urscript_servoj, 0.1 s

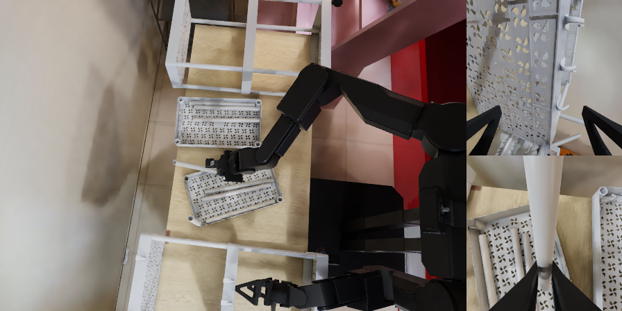R joints -66 27 93 -83 -89 -49 32, 565 -125 132, 55 8 -83, 15 -99 0, 15. L joints 3 5 8 120 78 53 -16, 441 232 191, 92 0 -38, 38 1 92, 99. Camera 494 122 1285, 3 -26 -97, -99 -11 0
servoj([-1.1460, 0.4718, 1.6253, -1.4512, -1.5454, -0.8533, 0.5536]) # right
rq_move(216) # right
servoj([0.0463, 0.0806, 0.1436, 2.0860, 1.3570, 0.9264, -0.2725]) # left
rq_move(3) # left

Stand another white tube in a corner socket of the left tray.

servoj([-1.1246, 0.4454, 1.5883, -1.3764, -1.5082, -0.8117, 0.4346]) # right
rq_move(255) # right
rq_move(1) # left
